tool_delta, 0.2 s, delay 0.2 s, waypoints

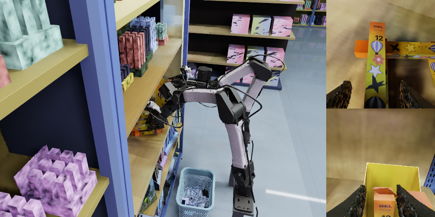R 36 631 1294, -98 -5 19, 20 -7 98, 38. L -71 734 1022, -74 66 -14, -19 0 98, 55. Camera 783, 0 53 85, 100 0 0

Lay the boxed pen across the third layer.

R501499502500497500466 L514497474500501500501
